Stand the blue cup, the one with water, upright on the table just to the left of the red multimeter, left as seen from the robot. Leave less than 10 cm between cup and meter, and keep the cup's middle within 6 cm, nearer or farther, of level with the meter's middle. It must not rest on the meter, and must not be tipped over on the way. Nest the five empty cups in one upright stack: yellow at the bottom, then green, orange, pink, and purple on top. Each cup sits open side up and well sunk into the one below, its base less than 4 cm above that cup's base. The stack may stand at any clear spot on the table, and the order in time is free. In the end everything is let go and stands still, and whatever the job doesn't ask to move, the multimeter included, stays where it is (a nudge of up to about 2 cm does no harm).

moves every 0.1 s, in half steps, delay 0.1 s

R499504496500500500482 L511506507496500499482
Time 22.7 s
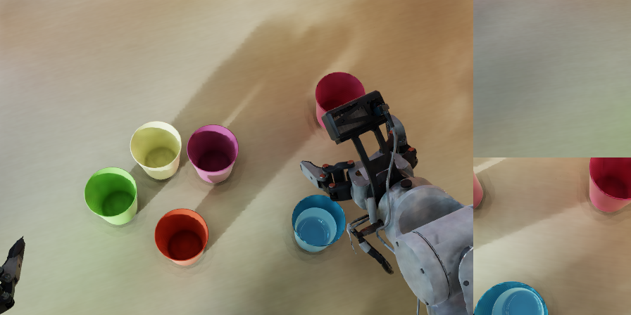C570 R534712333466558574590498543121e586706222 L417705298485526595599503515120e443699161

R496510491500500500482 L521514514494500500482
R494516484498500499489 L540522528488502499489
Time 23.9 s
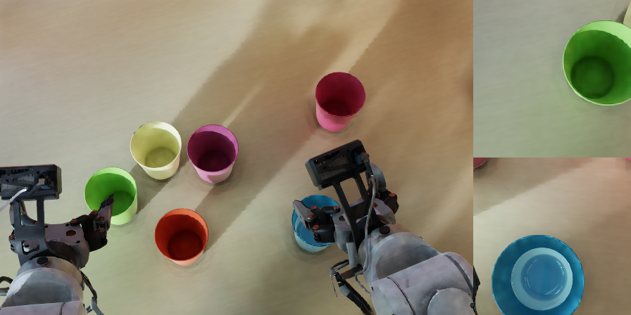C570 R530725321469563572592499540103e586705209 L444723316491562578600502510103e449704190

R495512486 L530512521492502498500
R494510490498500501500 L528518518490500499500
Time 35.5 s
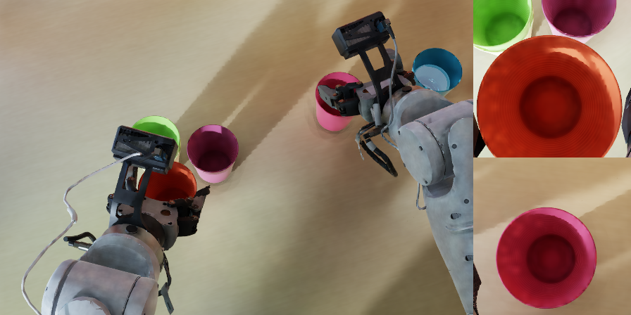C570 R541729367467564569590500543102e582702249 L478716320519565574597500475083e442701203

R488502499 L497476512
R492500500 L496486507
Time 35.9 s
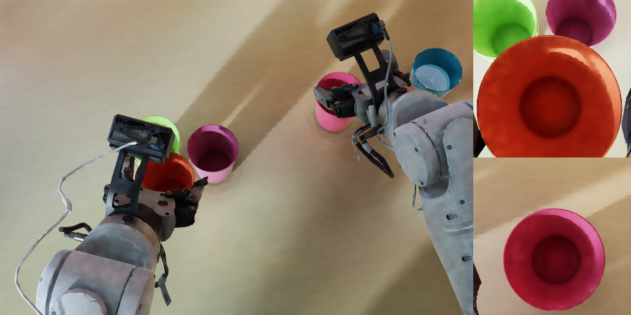C570 R539729367467564569590499544102e582702249 L477712322519565574597500475083e442700206

R486502498499498502500 L497484510
R486500498 L498484508
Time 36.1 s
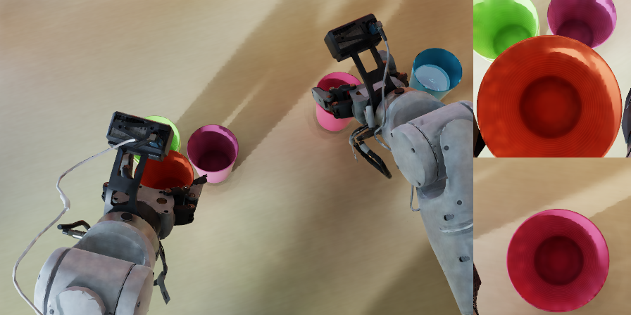C570 R539729366467564569590499544102e581702249 L477712322519565574597500475083e442700206

R485500500 L496486507
R490500499 L496490505
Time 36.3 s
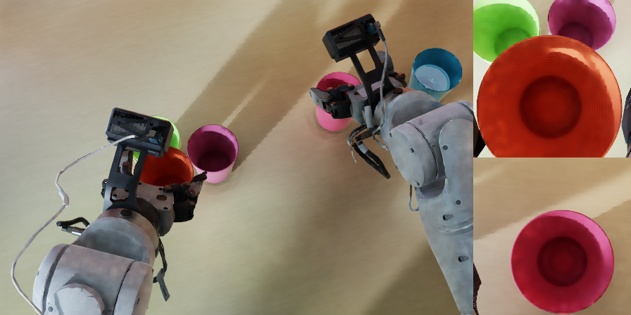C570 R538729366466564569590500544102e581702249 L477710323519565574597500475083e442700208

R494500500 L497494503
hold
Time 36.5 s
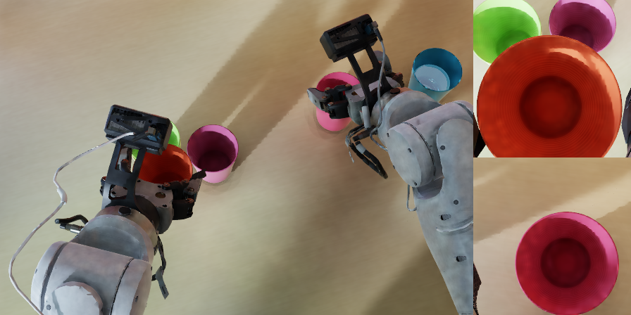C570 R537729366466564569590500544102e581702249 L477709323519565574597500475083e442699208

hold
hold
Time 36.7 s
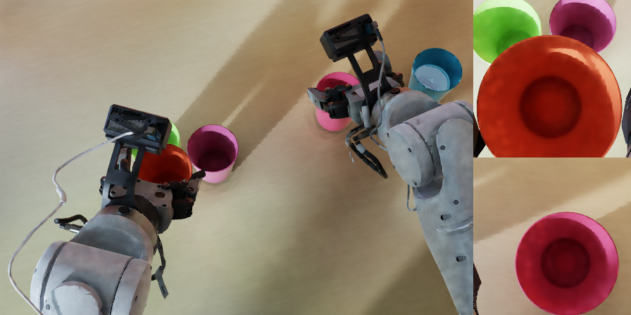C570 R537729366466564569590500544102e581702249 L477709323519565574597500476083e442699208

hold
hold
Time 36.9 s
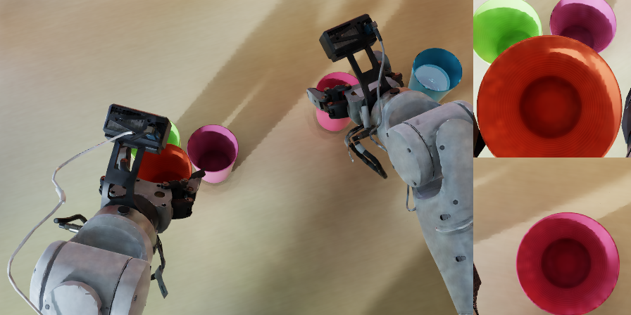C570 R537729366466564569590500544102e581702249 L477709324519565574597500476083e442699208

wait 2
R500514500 L497500512
R502526499 L492500523
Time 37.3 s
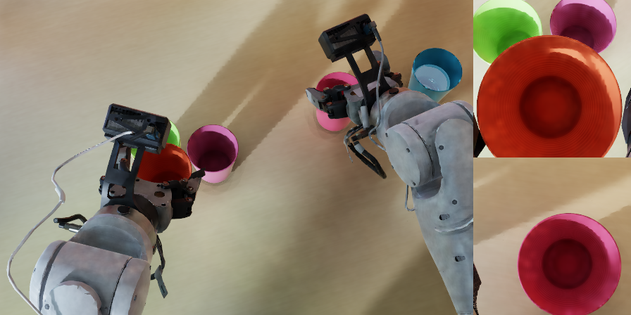C570 R537730367466564569590500544102e581702249 L477709324519565574597500476083e442699209

R503550497 L484500543
R503564497 L480500559
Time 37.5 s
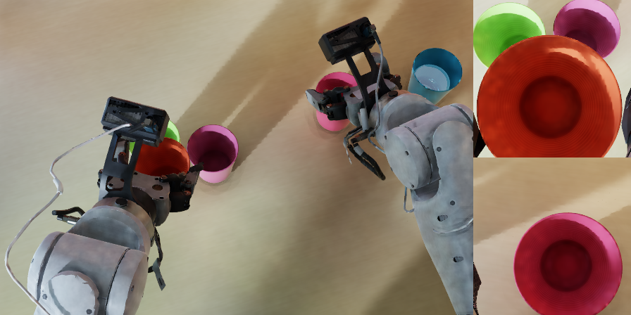C570 R537733367466563569590500544102e581702248 L476709327519565574597500475083e442698211

R502556494 L478500564
R502538494 L478500564
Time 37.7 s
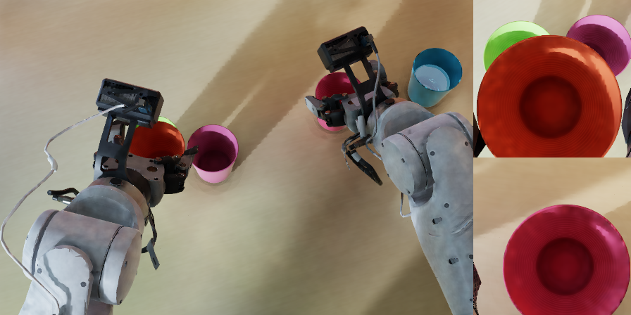C570 R537739367466564569590500544102e580703248 L474709333519565574597500475083e442696215

R501516498498498499463 L480516559
R501508498498498499463 L482532551
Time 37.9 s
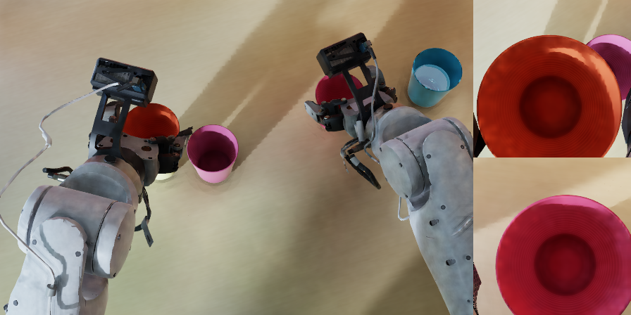C570 R537741366466564569589500545096e580703247 L472710339519564574597500475083e442694220

R502500501500500500476 L488552528
R502500499500500500483 L494562513
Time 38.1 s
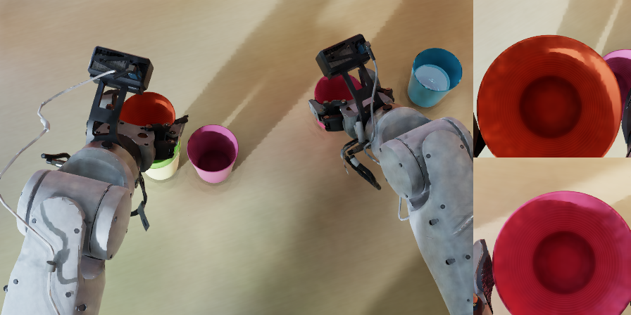C570 R537742366465564568589500545084e580703247 L470712343519564574597500475083e442693222

R502492499500500500483 L499568502
R501482498500500500483 L503568497
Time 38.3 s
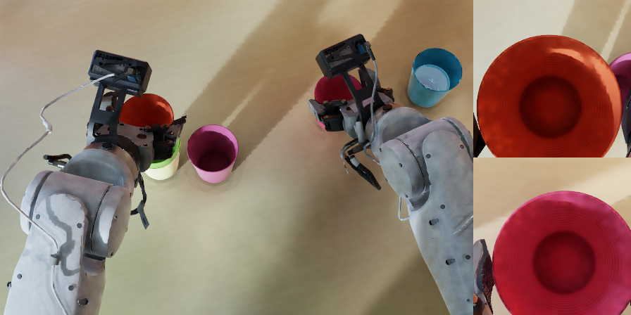C570 R537742366465564568589500545084e580703247 L469719345519564575597499476083e442693222

R494470498 L504554495
R488462497500498500490 L503544497
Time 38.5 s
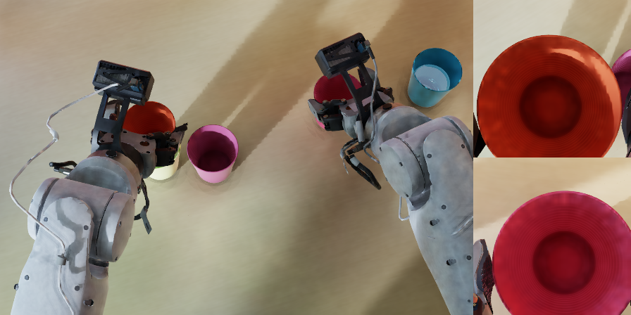C570 R536740366465565568589500545084e580703247 L469725345519564574597499476083e443694221

R478456496 L502530499
R471454494502496501490 L503522497
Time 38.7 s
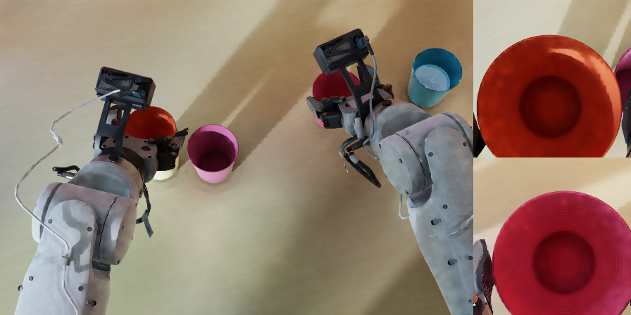C570 R535736365465565568589500546084e580703248 L469729345519564574597499476083e443694221

R461456489502494501490 L503510497499500502521
R460460489 L503506497499500502521
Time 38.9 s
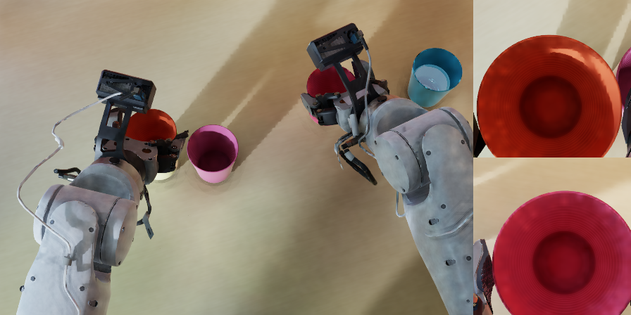C570 R532732364464565567588500547084e579703248 L469730345519565574597499476085e443694221

R458462488502494501490 L502504499499500502515
R458462488502494501490 L502502499
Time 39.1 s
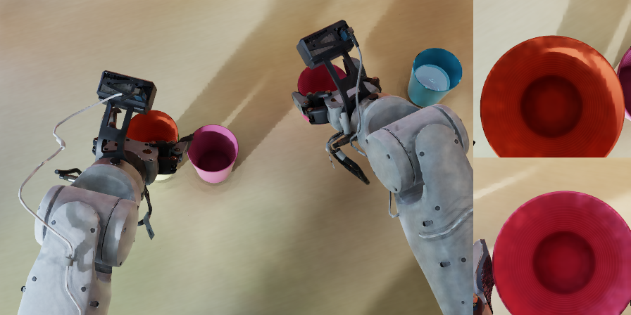C570 R529729364464565567588500548084e578703248 L469731345518565574597500476100e443694221

R458464488500494500490 L502488499
R456464488500494500490 L502476499
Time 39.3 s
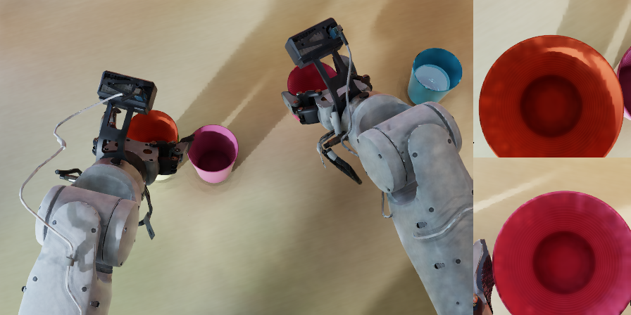C570 R524725362462565566587500550084e577702249 L469730345518565574597500476102e443694221

R460462489502494501490 L489454493
R460462489502494501490 L476440483
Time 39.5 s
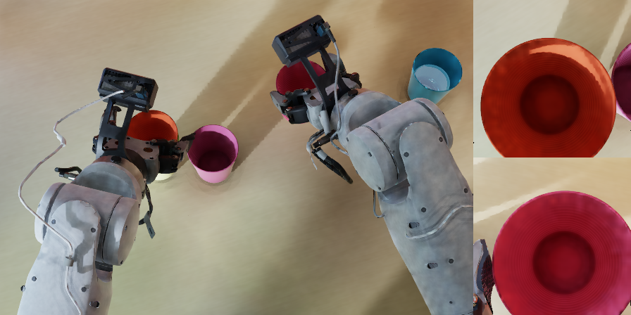C570 R520722361461565565586500552084e575702250 L470727344518565574597500476102e443694221

R475476493 L476458489
R473476493500496500490 L467482483
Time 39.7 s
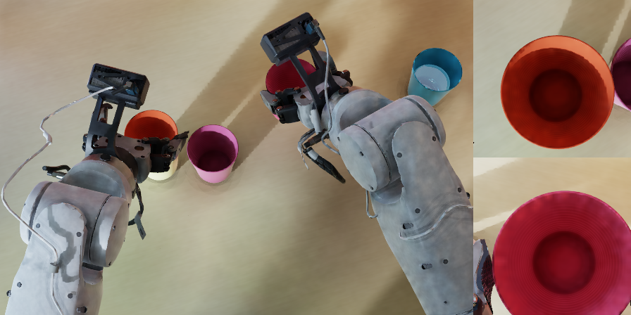C570 R517719360460565565585500553084e574702251 L468723343518565573597500476102e441694220

R466472488500496500490 L451496466
R456460488502494501490 L436498460
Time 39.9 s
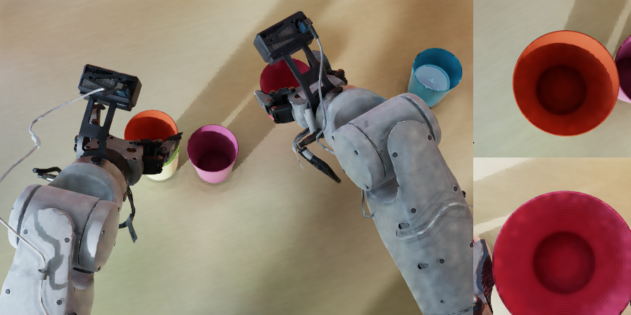C570 R514717359459565564584500554084e572702252 L464720341518565574597500476102e439695218

R458462488500494500490 L438498460
R458464488502494501490 L440498461
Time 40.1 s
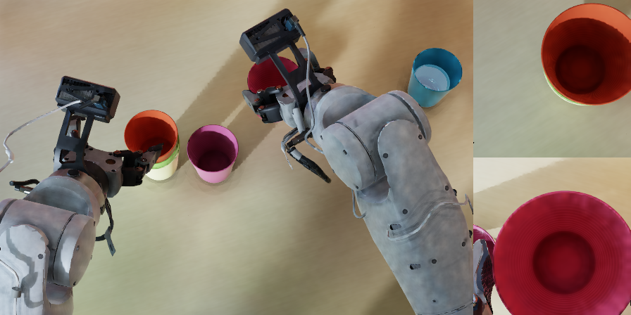C570 R510713357458565563583500556084e571701253 L458720337518565574597500476102e435696214

R456464488502494501490 L440498461
R456470486499494502490 L438498460
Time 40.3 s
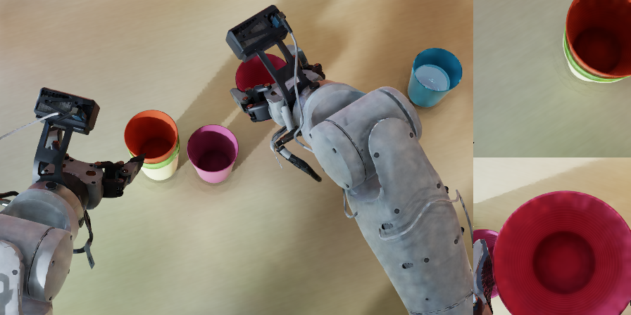C570 R506711357457564563582499557084e569701254 L454720334518565574597500476102e433697211

R456472488 L438498460
R456478488500496500490 L438498460
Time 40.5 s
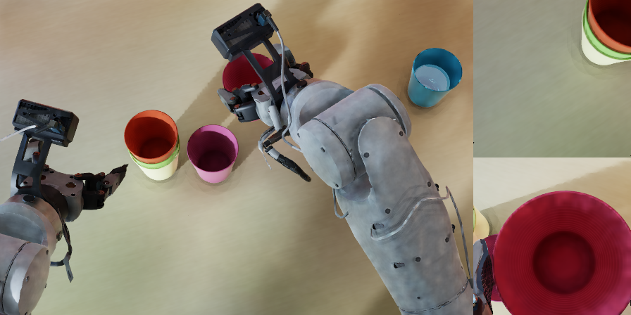C570 R501707355455564562581500559084e566700256 L447719329519565574597500476102e429697206

R456482486 L444498462
R473490493500496500490 L461500475
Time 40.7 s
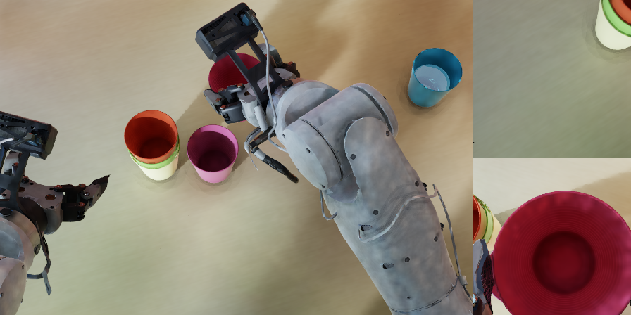C570 R498706354454564561580500560084e564700256 L442719326519565574597500476102e427697202

R479496492e504496509 L470500481
R483498493e506496508 L472498480
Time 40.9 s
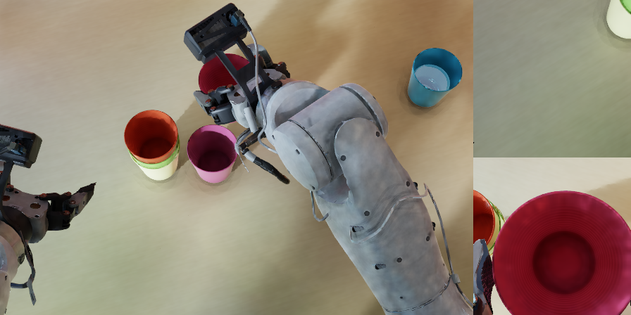C570 R494704353453564561579500561084e563699257 L438719323518565574597500476102e425697199

R485498496 L470498481
R488498499 L475500485
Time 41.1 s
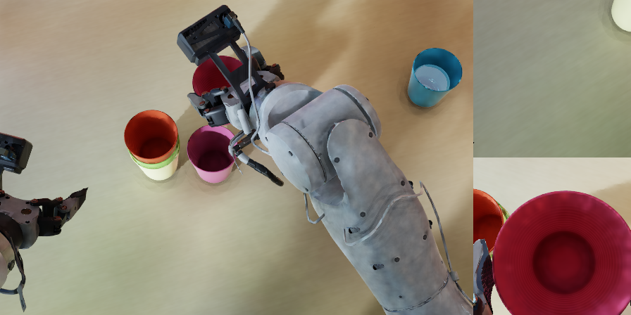C570 R492704352453565560579500561084e563699258 L435719321518565574597500476102e424697197

R488498497502498501490 L479500486
R488498497 L482500489
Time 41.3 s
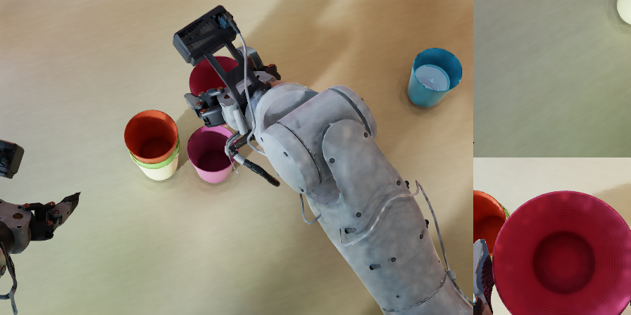C570 R491704352453564560579500561084e563698258 L433719319518565574597500476102e423697196

R491500495 L486500492
R491500495 L488500492
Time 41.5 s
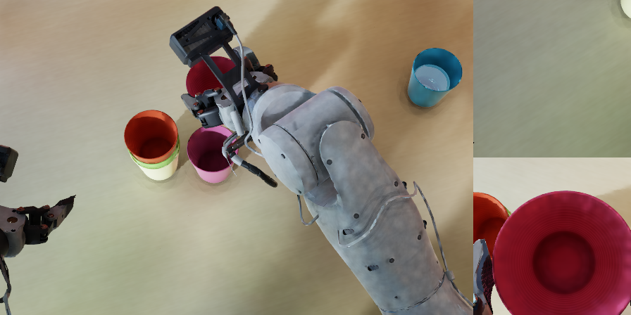C570 R490704352453564561579500562084e563698258 L431719318518565574597500476102e422697195

R490500497 L486498490
R490500497e506494510 L486498490
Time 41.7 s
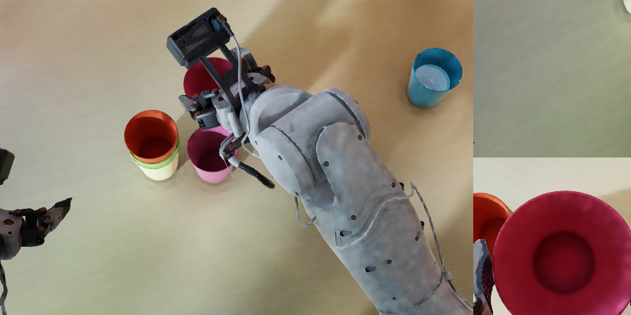C570 R489704351453564561579500562084e562698258 L431719318518565574597500476102e422697195

R492498498e508494510 L491500495
L496500499
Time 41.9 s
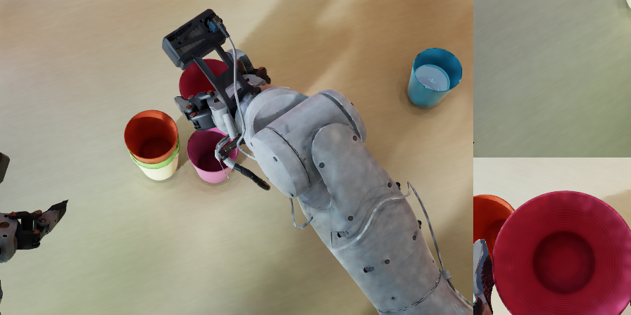C570 R488704351452564560579500562084e563698258 L429718317518565574597500476102e421696194

hold
hold
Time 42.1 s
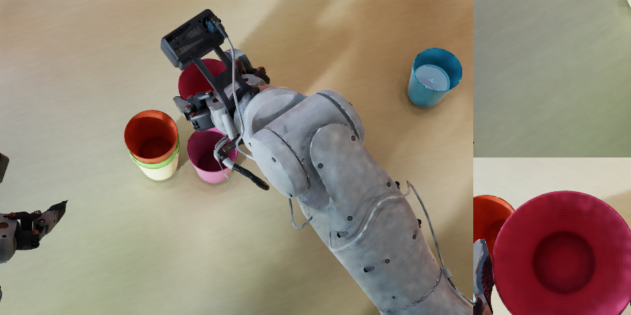C570 R488704351453564560579500562084e563698259 L429718317518565574597500476102e421696193

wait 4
R488500497
R477500494
R454500487
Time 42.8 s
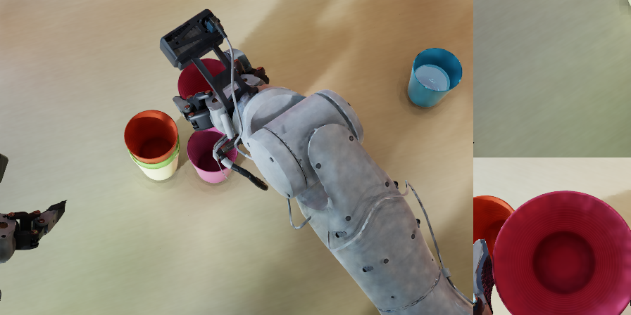C570 R487704351453564561579500562084e562698259 L429718317518565574597500476102e421696193

R438500483
R429500478
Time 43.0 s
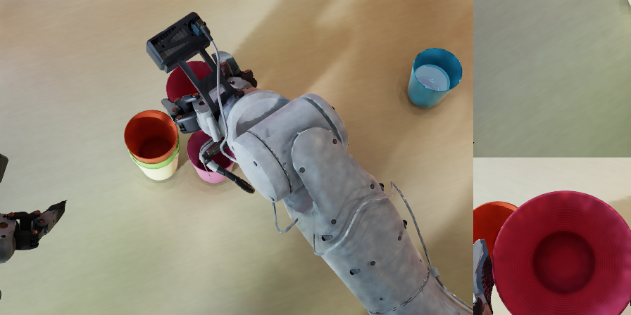C570 R484704350453564561579500561084e561697259 L429718317518565574597500476102e421696193

R431500479
R439516481
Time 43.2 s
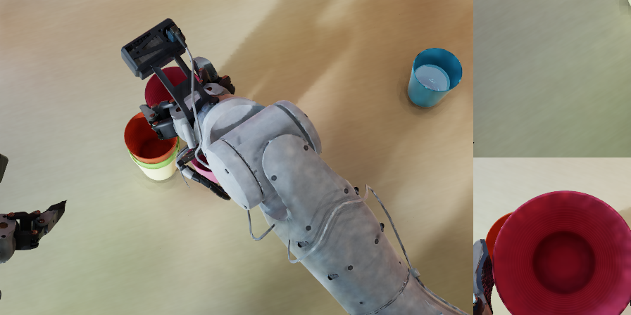C570 R475704348453564561579500561084e556697259 L429718317518565574597500476102e421696193

R447532483
R468554487
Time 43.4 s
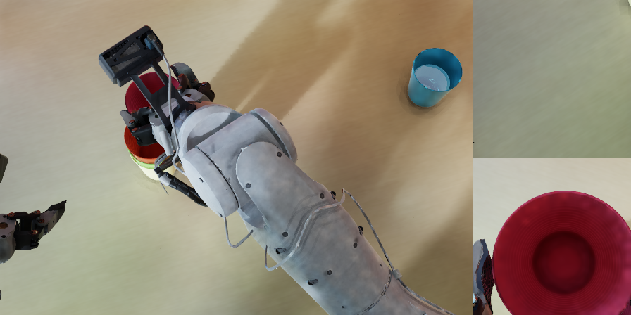C570 R469706346453564561579500562084e552696258 L429718317518565574597500476102e421696193

R486566490
R497570495
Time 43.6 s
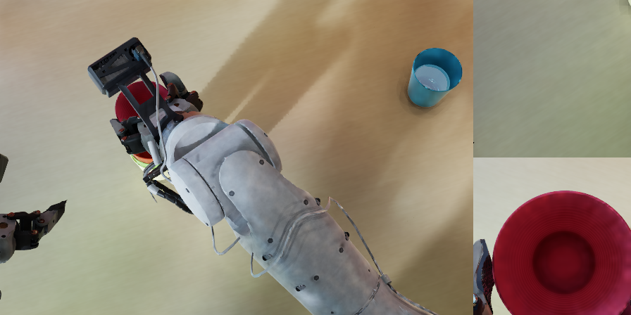C570 R467711345452563561579500562084e551697257 L429718317518565574597500476102e421696193

R499566496
R501554496
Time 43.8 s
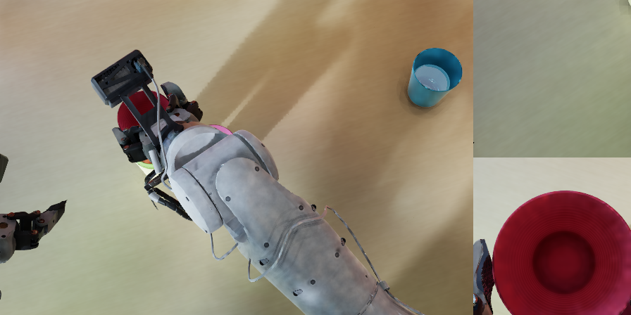C570 R466716345452563561579500562084e552698256 L429718317518565574597500476102e421696193

R501546496
R501530498
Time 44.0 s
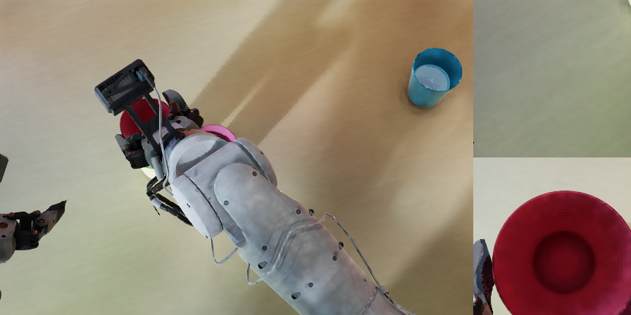C570 R466723345452564561579500562084e552699254 L429718317518565574597500476102e421696193

R501520496
R501510498498498499520
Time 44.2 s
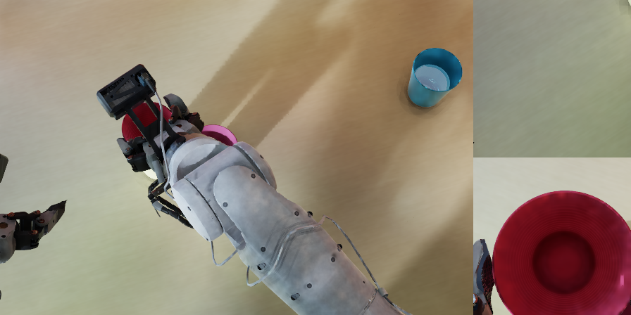C570 R466725345453564561579500562084e552699254 L429718317518565574597500476102e421696193

R501506498498498499520
R502502501500500500515
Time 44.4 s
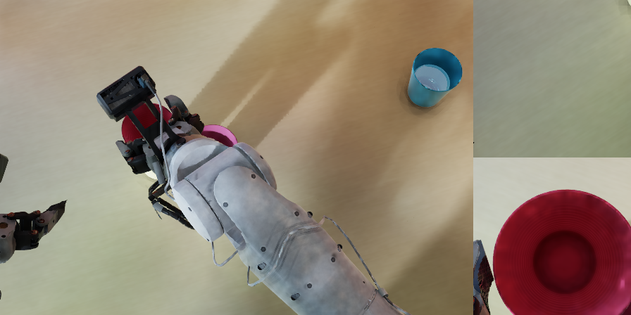C570 R466726345452564560578500562094e553699254 L429718317518565574597500476102e421696193

hold
hold
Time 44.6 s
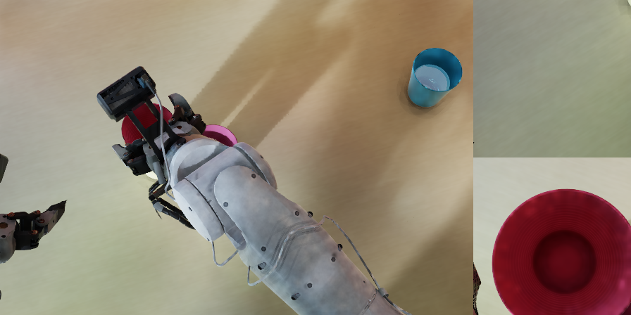C570 R466726345452564560578500562102e553699254 L429718317518565574597500476102e421696193

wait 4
R500486500
R500474500
